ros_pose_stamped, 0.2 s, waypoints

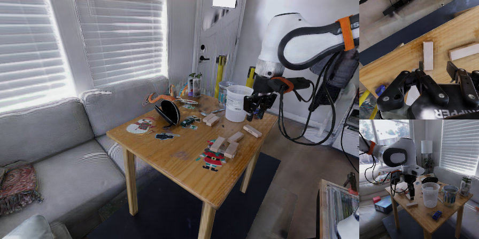R 427 -75 72, 2 1 -100, 52 85 2, 52. Camera 336 588 404, 48 -72 -50, -82 -57 2
pose: {position: {x: 0.4273, y: -0.0750, z: 0.0721}, orientation: {x: 0.271, y: 0.963, z: 0.009, w: 0.007}}
gripper: {position: 0.0521}

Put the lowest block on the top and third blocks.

pose: {position: {x: 0.4204, y: -0.0814, z: 0.0762}, orientation: {x: 0.263, y: 0.965, z: -0.001, w: 0.000}}
